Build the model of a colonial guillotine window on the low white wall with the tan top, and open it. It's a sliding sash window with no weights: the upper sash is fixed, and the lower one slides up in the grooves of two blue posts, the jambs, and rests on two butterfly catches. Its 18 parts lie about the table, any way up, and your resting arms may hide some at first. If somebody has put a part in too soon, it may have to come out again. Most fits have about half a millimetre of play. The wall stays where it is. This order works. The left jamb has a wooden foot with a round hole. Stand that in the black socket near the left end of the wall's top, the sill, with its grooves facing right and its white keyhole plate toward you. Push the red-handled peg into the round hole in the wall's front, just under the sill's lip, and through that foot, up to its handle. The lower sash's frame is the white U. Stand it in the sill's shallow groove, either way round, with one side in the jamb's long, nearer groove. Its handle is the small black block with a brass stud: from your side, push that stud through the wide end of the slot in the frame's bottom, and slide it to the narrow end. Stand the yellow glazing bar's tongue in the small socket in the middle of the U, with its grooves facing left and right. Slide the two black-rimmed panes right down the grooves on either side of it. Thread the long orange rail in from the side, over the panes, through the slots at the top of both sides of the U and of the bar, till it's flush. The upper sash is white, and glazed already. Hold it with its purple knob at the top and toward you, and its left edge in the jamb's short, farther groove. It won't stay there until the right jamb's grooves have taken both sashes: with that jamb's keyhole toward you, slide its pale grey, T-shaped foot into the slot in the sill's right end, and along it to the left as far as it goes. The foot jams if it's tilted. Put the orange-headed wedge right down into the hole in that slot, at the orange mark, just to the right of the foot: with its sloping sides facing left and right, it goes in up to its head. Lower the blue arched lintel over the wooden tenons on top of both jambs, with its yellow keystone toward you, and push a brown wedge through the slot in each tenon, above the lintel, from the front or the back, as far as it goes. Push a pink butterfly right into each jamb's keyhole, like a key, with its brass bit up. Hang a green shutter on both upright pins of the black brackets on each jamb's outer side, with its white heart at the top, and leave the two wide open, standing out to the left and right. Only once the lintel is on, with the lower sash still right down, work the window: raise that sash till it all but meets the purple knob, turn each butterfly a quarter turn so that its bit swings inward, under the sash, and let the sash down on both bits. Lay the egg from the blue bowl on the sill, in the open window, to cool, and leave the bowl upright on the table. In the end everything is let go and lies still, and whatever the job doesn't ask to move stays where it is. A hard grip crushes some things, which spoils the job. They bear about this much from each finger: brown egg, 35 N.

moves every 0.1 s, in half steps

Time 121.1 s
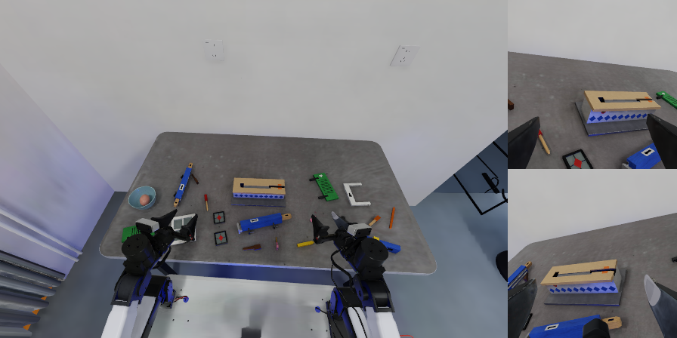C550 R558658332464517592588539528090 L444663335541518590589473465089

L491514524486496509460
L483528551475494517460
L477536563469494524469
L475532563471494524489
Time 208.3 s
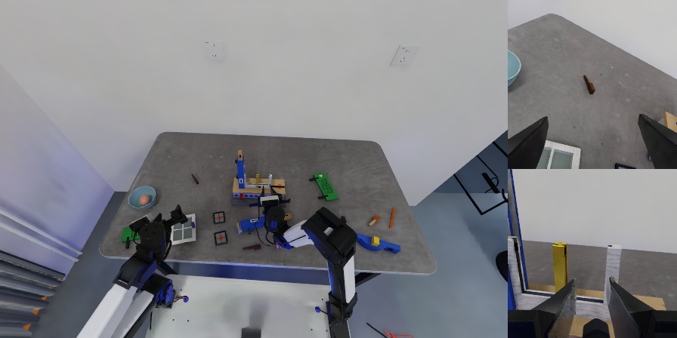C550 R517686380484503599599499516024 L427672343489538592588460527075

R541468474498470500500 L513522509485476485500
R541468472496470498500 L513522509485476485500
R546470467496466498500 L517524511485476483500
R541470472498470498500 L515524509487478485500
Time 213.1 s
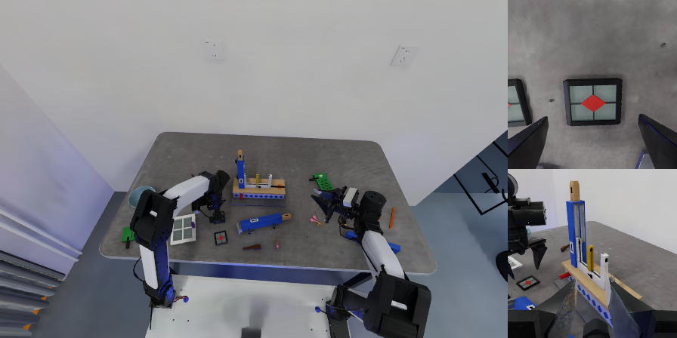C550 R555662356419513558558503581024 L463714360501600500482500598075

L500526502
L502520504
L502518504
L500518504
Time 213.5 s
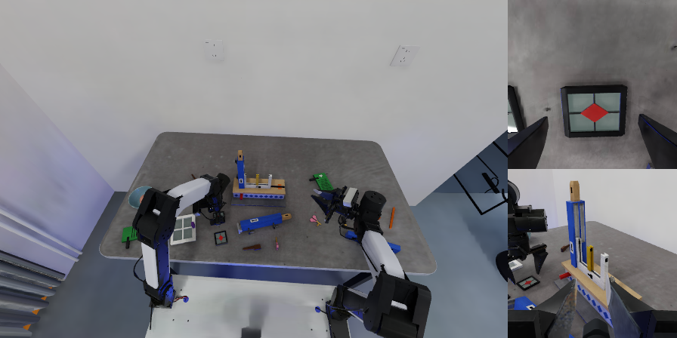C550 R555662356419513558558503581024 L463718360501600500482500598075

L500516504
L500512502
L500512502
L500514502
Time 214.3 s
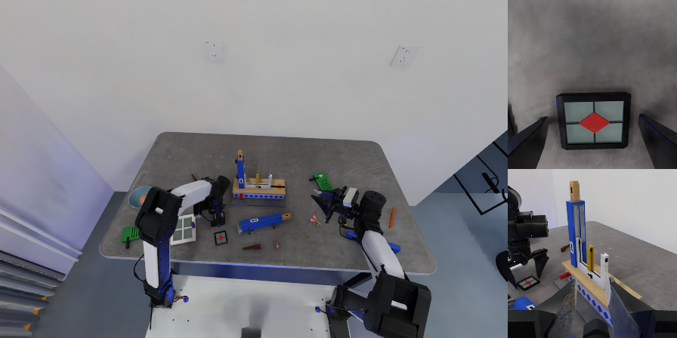C550 R555662356419513558558503581024 L463722360501600501482499598068

L500502502502498500460
L500502498500500500460
L500502496498500500460
L500500496498500500460
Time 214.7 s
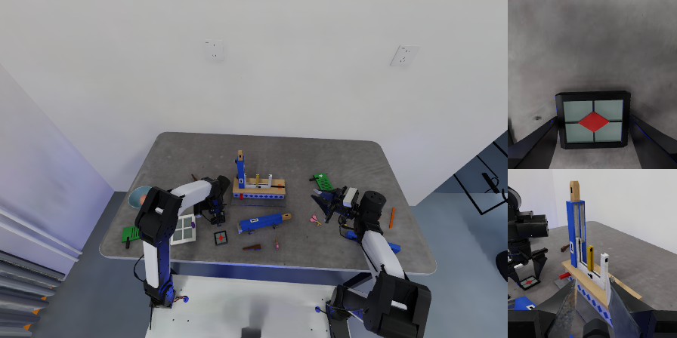C550 R555662356419513558558503581024 L463722361501600502482499598058

L500500496498500500460
hold
hold
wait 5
L500480500
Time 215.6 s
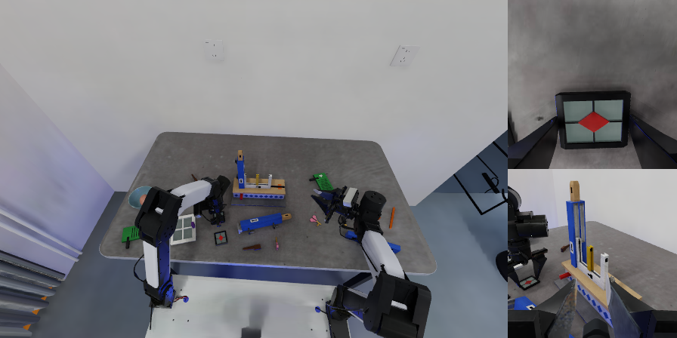C550 R555662356419513558558503581024 L463722360501600501482499598058

L500458500
L517442513518502501490
L533434524534504502490
L542438532542504504490
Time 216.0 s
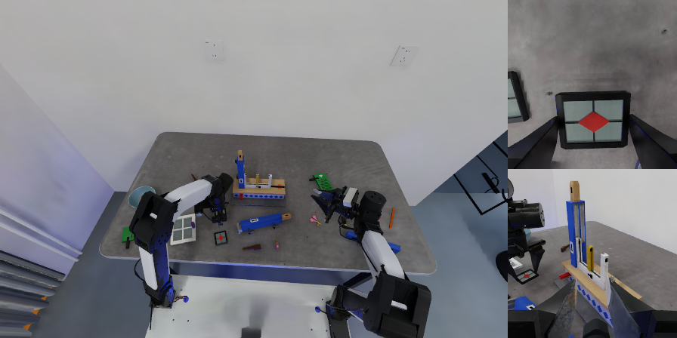C550 R555662356419513558558503581024 L466713360500600509484491598058

L542442536546504504490
L542442538548502503490
L546440538550502501490
L546438540550502501490
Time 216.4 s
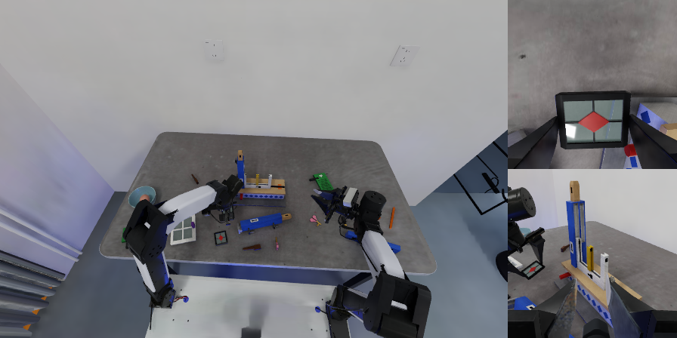C550 R555662356419513558558503581024 L475704364498594535488465593058

L544436540550502501490
L544434540550502501490
L546434538550502499490
L546432538550502499490
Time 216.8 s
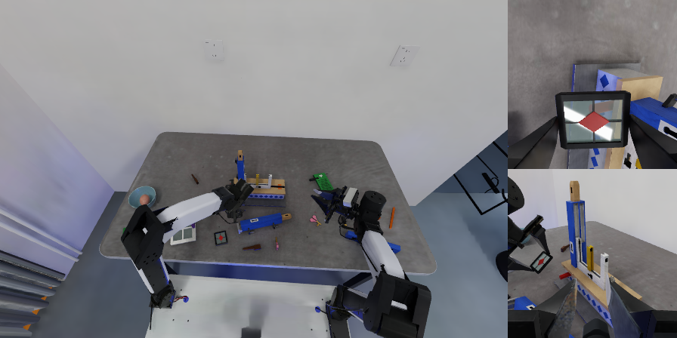C550 R555662356419513558558503581024 L483695368498581558492442581058

L546428538550502499490
L546426536550502499490
L548426534550502499490
L548426534550504499490
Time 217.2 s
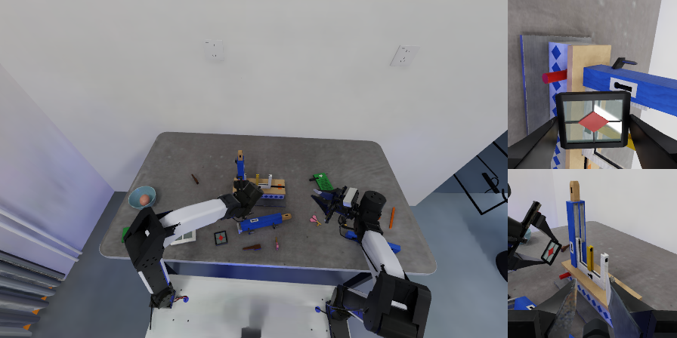C550 R555662356419513558558503581024 L492685373499562578495422562058

L546426534550504501490
L546428532550502501490
L548428532550502499490
L548436536550502499490
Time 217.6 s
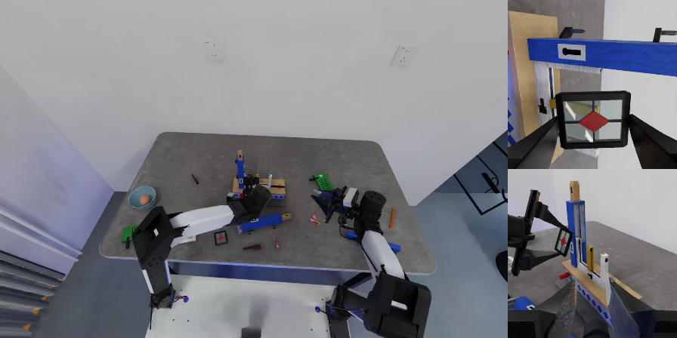C550 R555662356419513558558503581024 L501677378501539592499408539058

L548442538550502499490
L542456540546502500490
L536462536540502498490
L526468531534502498490
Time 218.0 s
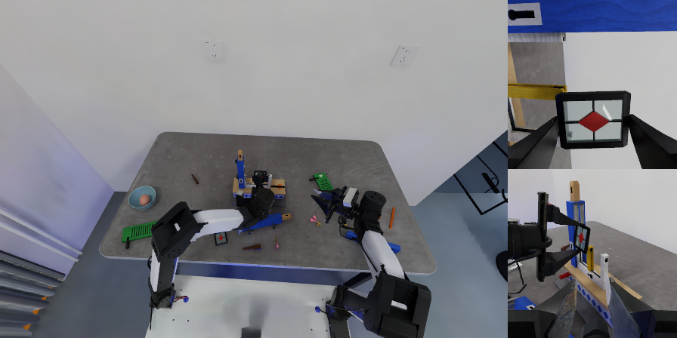C550 R555662356419513558558503581024 L509674384504516599501401516058

L513468519524500497490
L507474518518498497490
L507480518516498497490
L505486520514498497490
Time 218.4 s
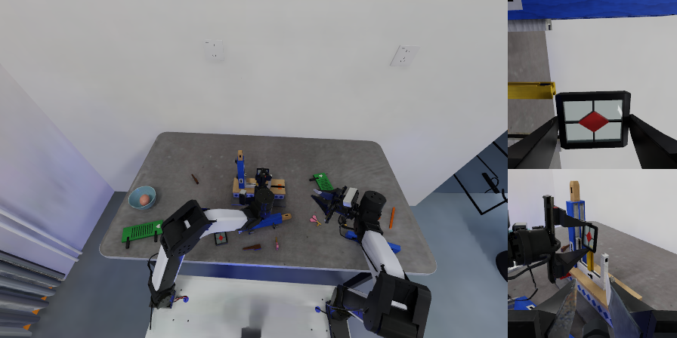C550 R555662356419513558558503581024 L511674388504508600502400508058

L505484518514500495490
L507482516514500495490
L507484514514500497490
L507484514514500497490
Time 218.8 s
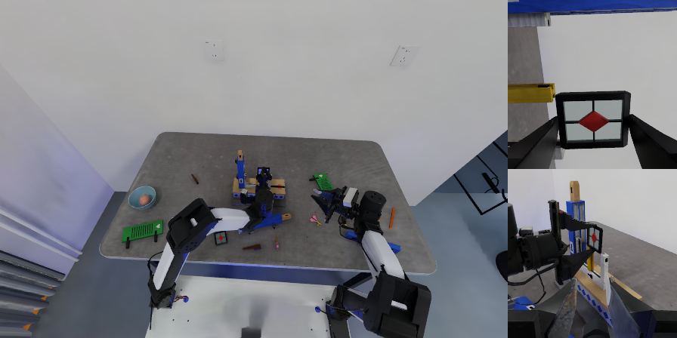C550 R555662356419513558558503581024 L512675390504503600502400503058

L505482510510500497490
L502480506508500496490
L500480504506500496490
L500484502506500496490
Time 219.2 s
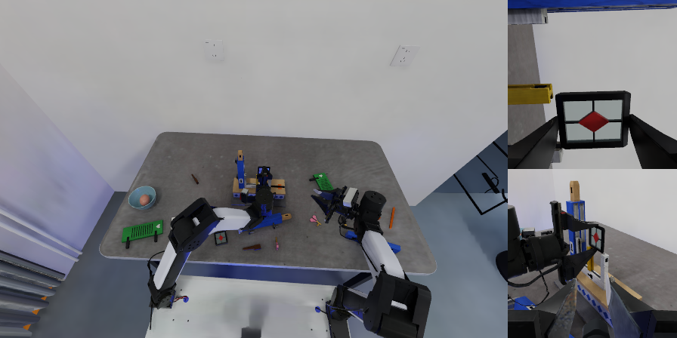C550 R555662356419513558558503581024 L513674391504501600502400501058

L500484502
L500484502
L500486502
L500492500
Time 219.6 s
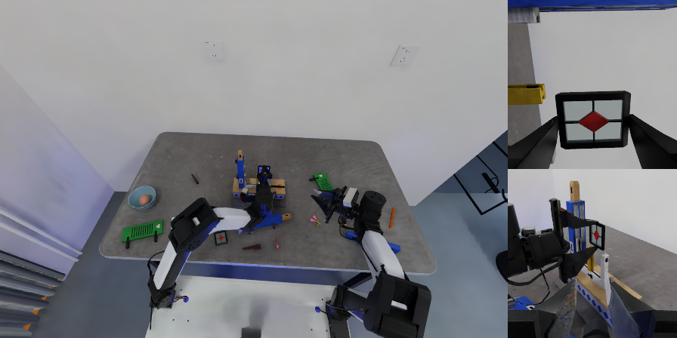C550 R555662356419513558558503581024 L513673391504499600501400499058

L500496500
hold
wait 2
L502500500
L504502498500502502490
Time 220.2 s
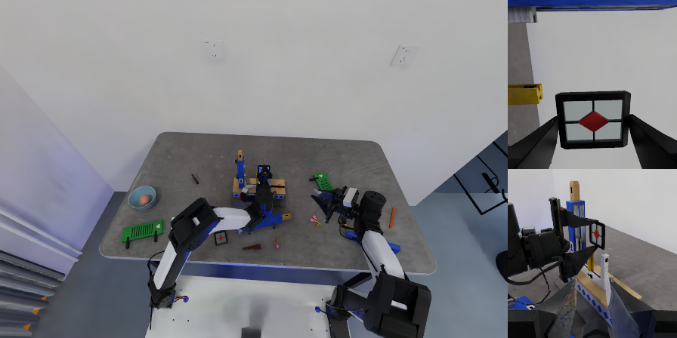C550 R555662356419513558558503581024 L513672391504499600500400499058

L504504498
L502504498
L502504498
L502504498
L502504498
L502504498
L502504498
hold
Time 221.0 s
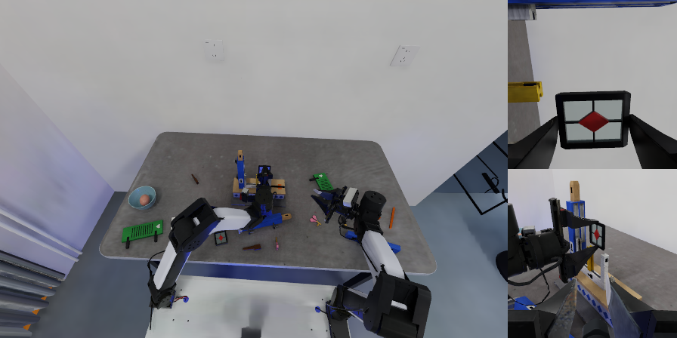C550 R555662356419513558558503581024 L513672391505498600501400498058

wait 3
L500504500
L500508500
L498512500
L498514500
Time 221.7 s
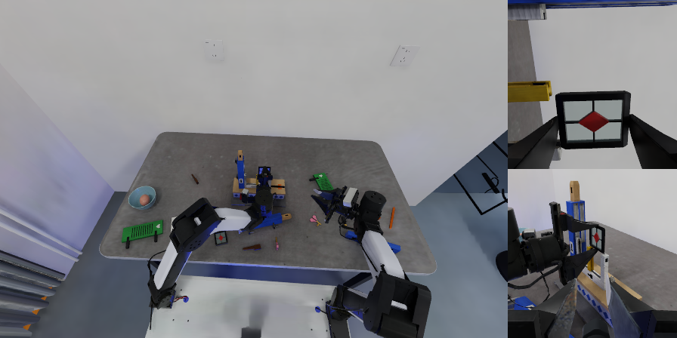C550 R555662356419513558558503581024 L513675391505499600501400499058

L500514502
L500512502
L500506502
hold
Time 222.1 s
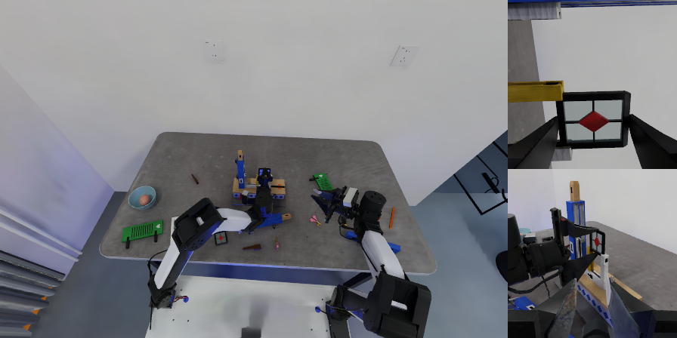C550 R555662356419513558558503581024 L513677391505499600501400499058

hold
hold
L498504500
L498510500
L500514500
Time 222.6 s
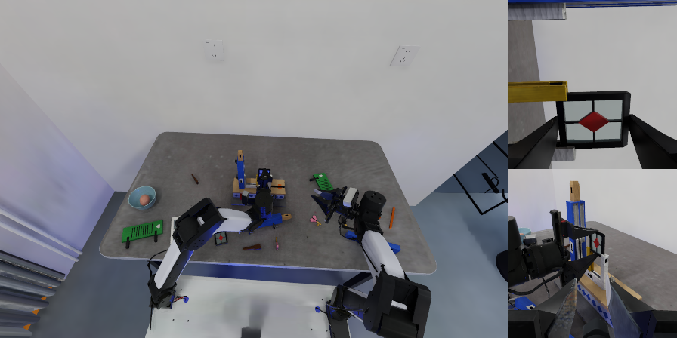C550 R555662356419513558558503581024 L513678391505499600501400499058

L500514500
L500514500500502498514
L500516500
L500522502
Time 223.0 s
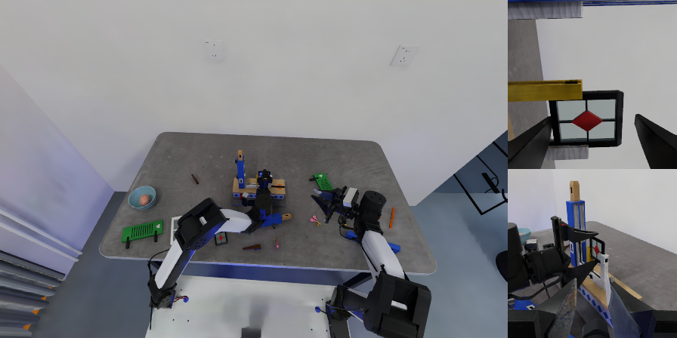C550 R555662356419513558558503581024 L513681391505499600501400499069

L498526502500500498490
L498516502500500498489
L498512502500500498493
L498512502
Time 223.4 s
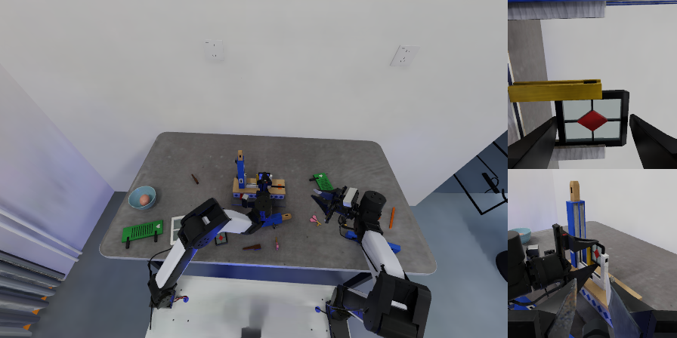C550 R555662356419513558558503581024 L513684391506499600502400499060

L498518500
L498512500
L498510502
L498512502
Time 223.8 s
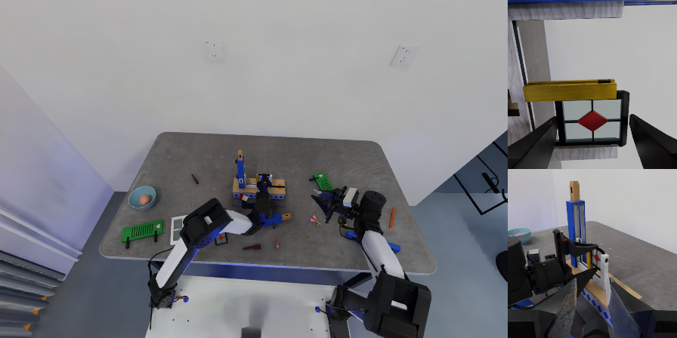C550 R555662356419513558558503581024 L513687391506499600502400499060

L500516502
L500510500
hold
hold
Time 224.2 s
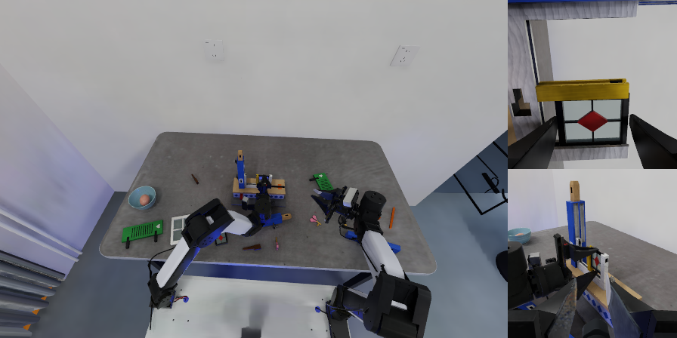C550 R555662356419513558558503581024 L513689391506499600502400499060

hold
hold
L498500500500498498504
L498500500
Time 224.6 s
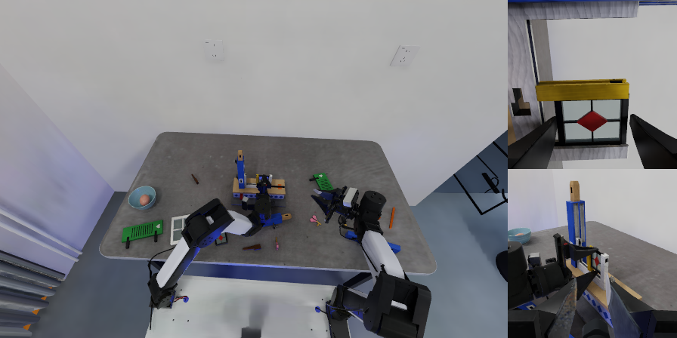C550 R555662356419513558558503581024 L513689391506499600501400499061

hold
hold
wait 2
L497500484496500500500
L492502466492500498500
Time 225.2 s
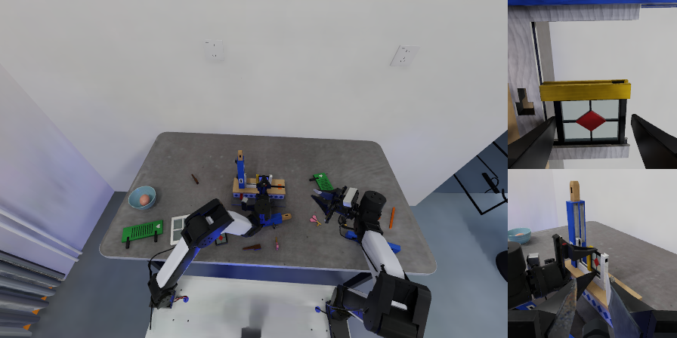C550 R555662356419513558558503581024 L513689389505500600501400500063

L478502455478498497513
L467504454466496496513
L458510454458494496507
L453520452454492498500
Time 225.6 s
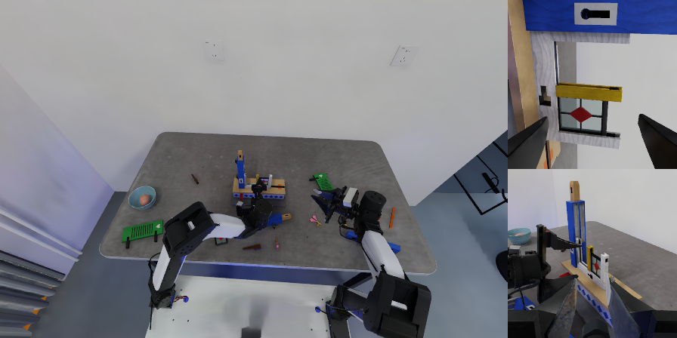C550 R555662356419513558558503581024 L507688380504520598497402521075

L451524453454492500500
L451522451454494498500
L451522451454494498500
L451520449454494498500
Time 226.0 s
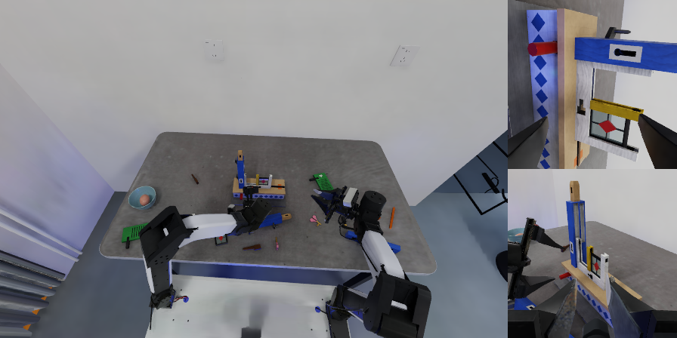C550 R555662356419513558558503581024 L499691371501547588495412547075

L449518451454492498500
L449518449454492496500
L447524449454492496500
L449528449456492498500
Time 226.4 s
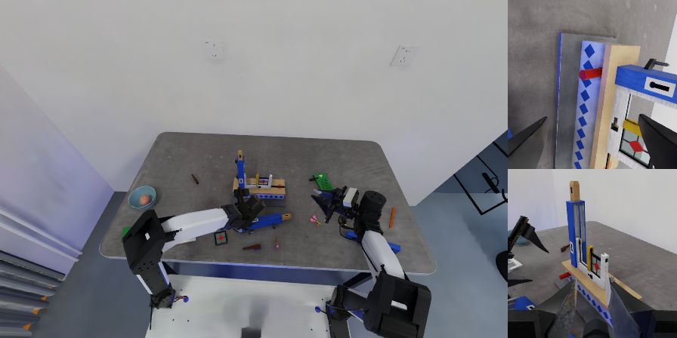C550 R555662356419513558558503581024 L490694363498570572490429569075

L451534449456492498500
L451538447456494498500
L451540447454494496500
L451540447454494496500
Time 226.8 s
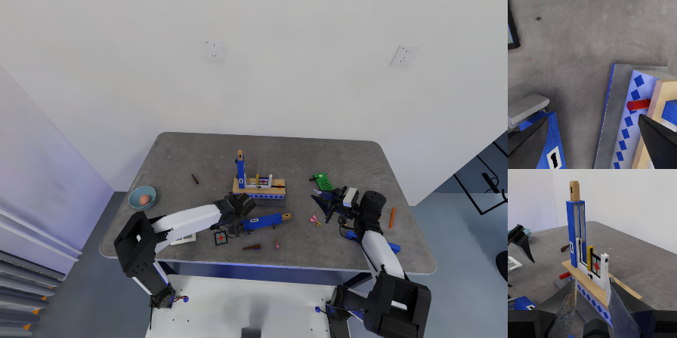C550 R555662356419513558558503581024 L482701354498587549485451586075

L453540444456492496500
L453538444456494498500
L470522464472496499500
L472518467474496499500
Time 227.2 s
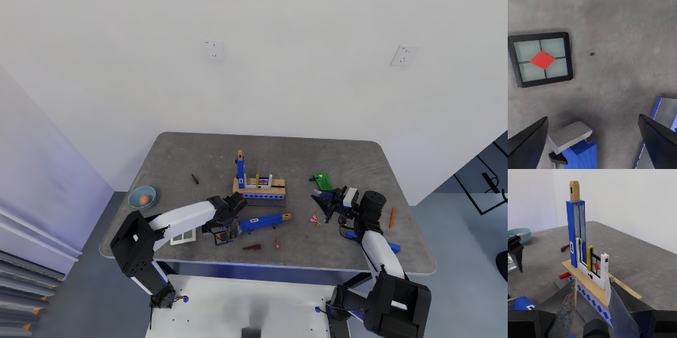C550 R555662356419513558558503581024 L475706346498596528480472594075

L472520465474498497500
L468522464472498499500
L479514475482500501500
L483510479484500501500
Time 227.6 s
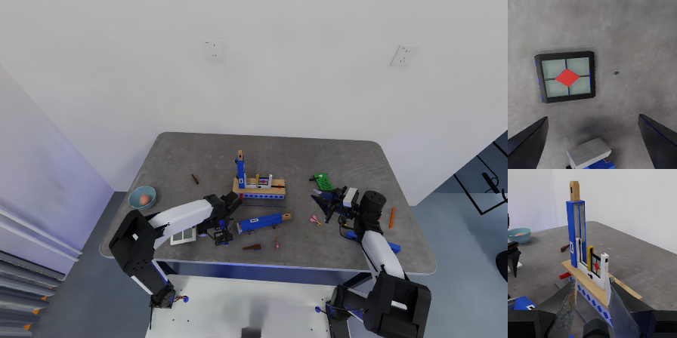C550 R555662356419513558558503581024 L472710342499599516478485596075

L483510479484498501500
L481510477484498501500
L483508479486500501500
L483508481488500501500
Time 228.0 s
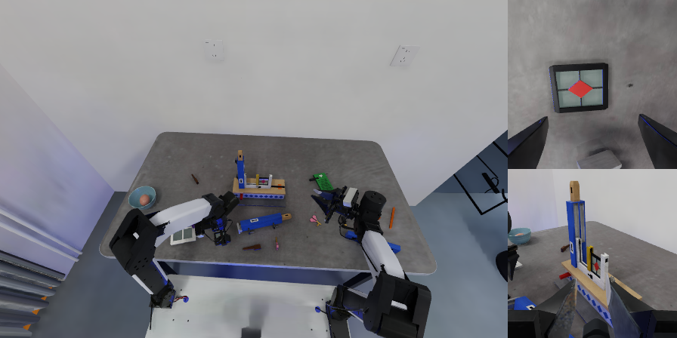C550 R555662356419513558558503581024 L469712339500600508477492597075

L485508483488500501500
L485506483488498501500
L487504483490498501500
L489502487492500500500
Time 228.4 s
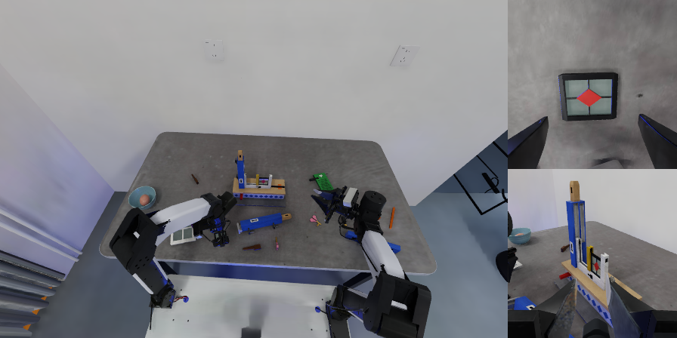C550 R555662356419513558558503581024 L468713337501600502476498597075

L491500490
L494500492
L494500494
L494498494
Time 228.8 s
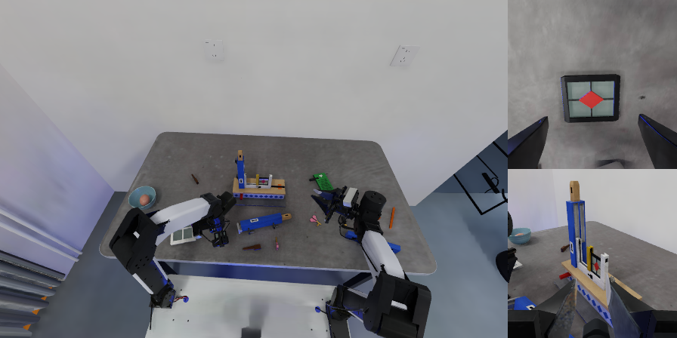C550 R555662356419513558558503581024 L468713337501600501476499597075

L494498494
L496500496
hold
L500498500
hold
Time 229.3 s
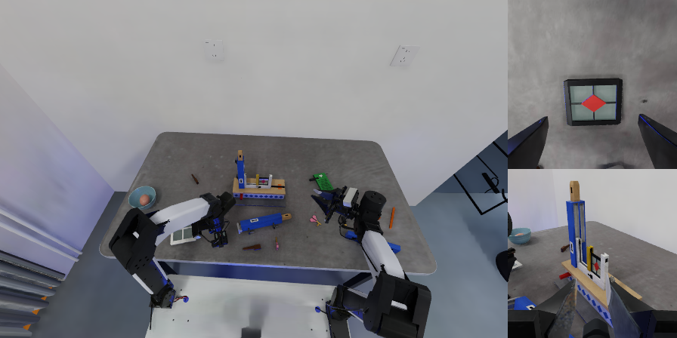C550 R555662356419513558558503581024 L467713336500600500476500597075

L500514502
L502526502
L502524502
L502520504
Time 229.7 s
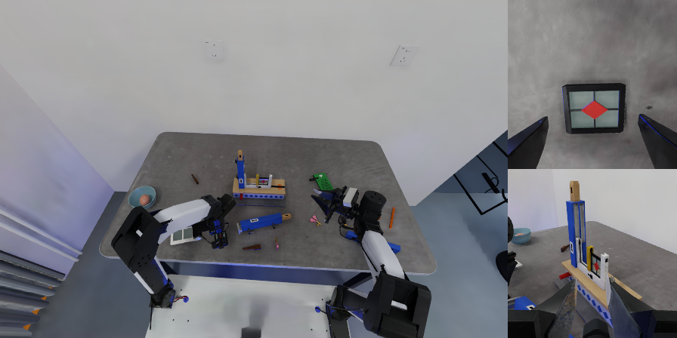C550 R555662356419513558558503581024 L467717336500600500476500597075

L502520504
L502522502
L502518502
L502512504
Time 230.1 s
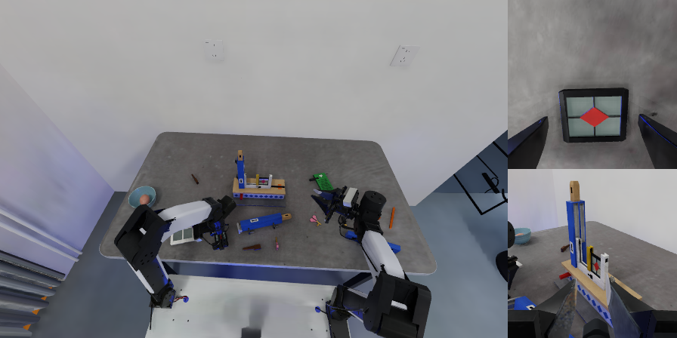C550 R555662356419513558558503581024 L467720336500600500476500597075

L502512502
L502514502
L500516502
L500510502
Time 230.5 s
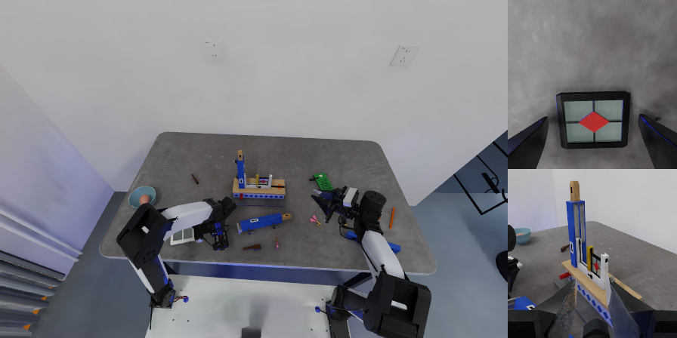C550 R555662356419513558558503581024 L467722336500600500476500597075

L500504502
L502502502502500500460
L502502500502500500460
L500502500500500500460
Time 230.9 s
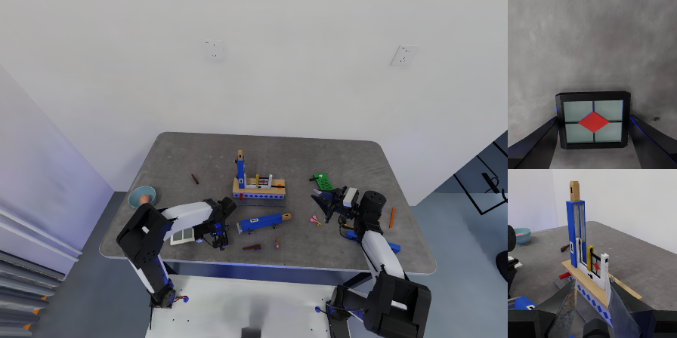C550 R555662356419513558558503581024 L467722337500600501476499597057

L500502500500500500460
L500502498500500500460
L500502498500500500460
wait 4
L500480500
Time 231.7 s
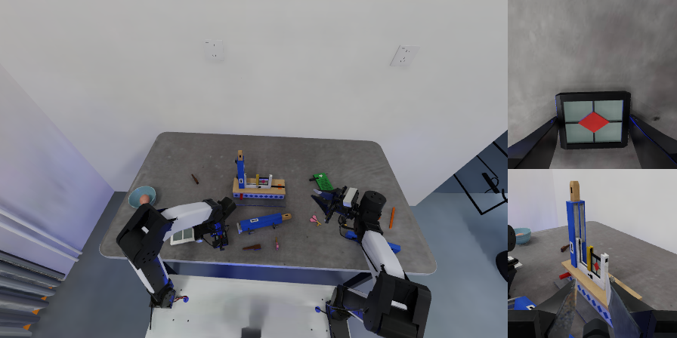C550 R555662356419513558558503581024 L467722336500600501476499597057

L500458500
L508444498512500501490
L516442495526502503490
L520450495536504506490
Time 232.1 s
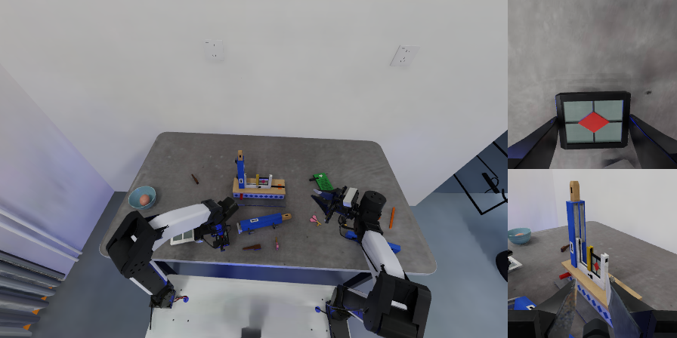C550 R555662356419513558558503581024 L470713335500599511479490597057

L520454497540502506490
L523454513544502506490
L523452527546502504490
L524452543546502504490
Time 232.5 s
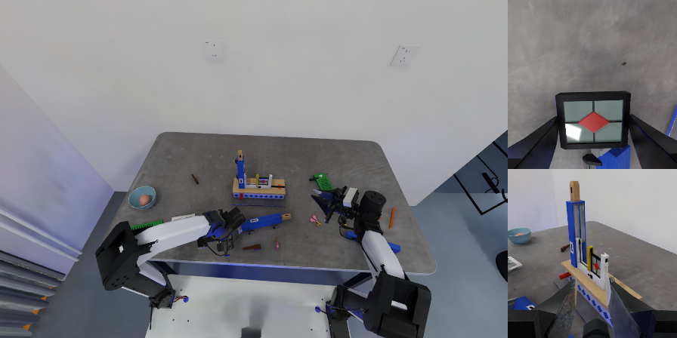C550 R555662356419513558558503581024 L474706336497593536484464592057

L525450553546502504490
L527448559546502504490
L529446559546504502490
L529444559546504504490
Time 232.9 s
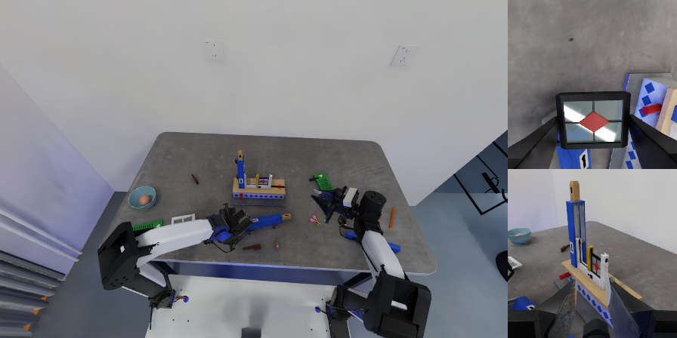C550 R555662356419513558558503581024 L479699345497580560487441579057

L529444559546504504490
L529444557546506504490
L531442556546506504490
L531442554546506506490
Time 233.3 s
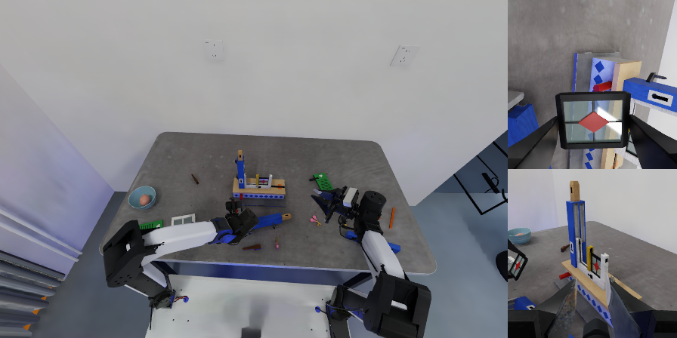C550 R555662356419513558558503581024 L485692354498561579492421561057

L529440555546504506490
L529440555546504504490
L529440555548504503490
L527440561544504504490
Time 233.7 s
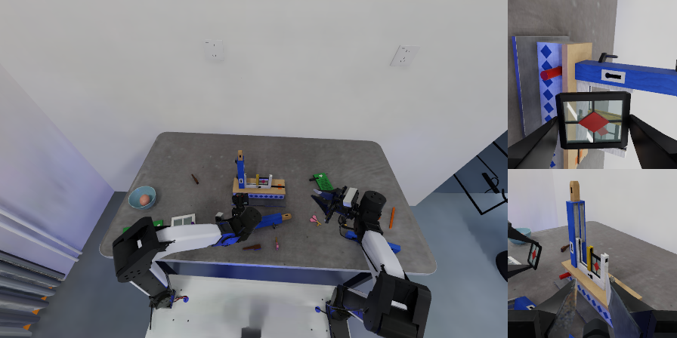C550 R555662356419513558558503581024 L491684364500538592497408538057

L526440569542504502490
L519450557532502502490
L517452557530502502490
L519452563530504502490
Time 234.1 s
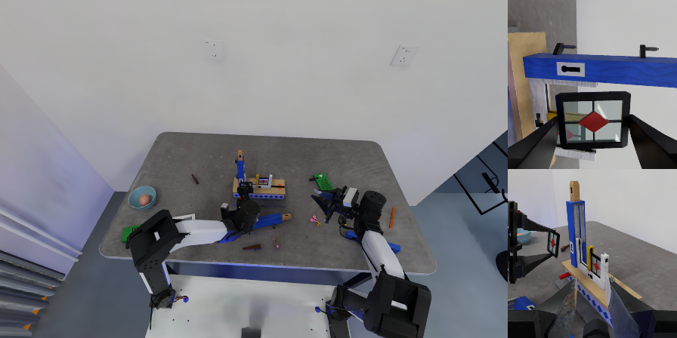C550 R555662356419513558558503581024 L494679373501522598499402522057

L519454565530504500490
L514462545522504501490
L512466537518502501490
L512468535516502501490
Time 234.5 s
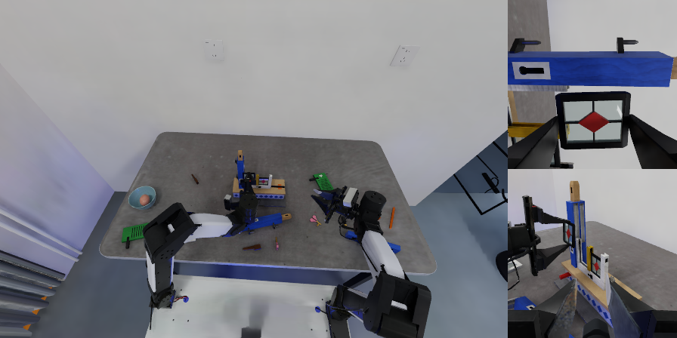C550 R555662356419513558558503581024 L497675382503509600500400509057

L510472534516502501490
L507474528514502501490
L505478518510502499490
L505484516508502500490
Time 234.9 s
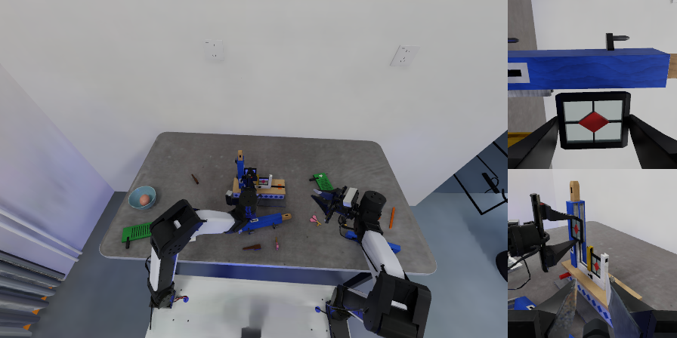C550 R555662356419513558558503581024 L498672387503502600501400502057

L505492516506502500490
L503496518
L501494518
L503492518506500500490
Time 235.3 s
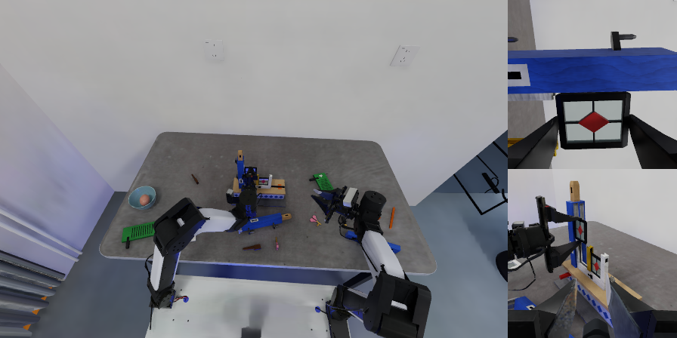C550 R555662356419513558558503581024 L499674390504501600501400501057

L503492514
L502490508
L500486506
L500488504
